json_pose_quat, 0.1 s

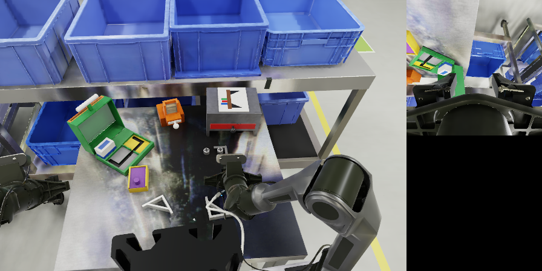R 337 -154 32, 81 -8 -58, 10 100 0, 8. L 267 332 161, 64 8 -76, -12 99 0, 63. Camera -116 -6 739, 65 -9 -76, -14 -99 0
{"right": {"position": [0.337, -0.154, 0.032], "rotation": [0.456, 0.043, 0.889, -0.023], "gripper": 0.008}, "left": {"position": [0.267, 0.332, 0.161], "rotation": [0.343, -0.054, 0.937, 0.022], "gripper": 0.063}}

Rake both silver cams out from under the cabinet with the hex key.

{"right": {"position": [0.334, -0.150, 0.033], "rotation": [0.452, 0.036, 0.891, -0.017], "gripper": 0.000}, "left": {"rotation": [0.343, -0.053, 0.938, 0.022], "gripper": 0.062}}
